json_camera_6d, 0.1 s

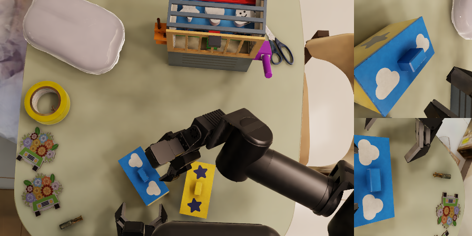R -45 118 1036, -55 46 70, -49 -85 18, 56. L -90 229 1094, 4 -69 73, 100 3 -2, 88. Camera 1168, 0 -22 -97
{"right": {"position": [-0.045, 0.118, 1.036], "rotation": [-0.680, 0.239, -0.693, -0.486, -0.855, 0.182], "gripper": 0.056}, "left": {"position": [-0.090, 0.229, 1.094], "rotation": [0.013, -0.727, -0.686, 0.999, 0.034, -0.017], "gripper": 0.088}}

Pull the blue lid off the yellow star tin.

{"right": {"position": [-0.053, 0.119, 1.037], "rotation": [-0.668, 0.268, -0.694, -0.523, -0.833, 0.182], "gripper": 0.056}, "left": {"position": [-0.090, 0.229, 1.094], "rotation": [0.013, -0.728, -0.686, 0.999, 0.033, -0.017], "gripper": 0.088}}
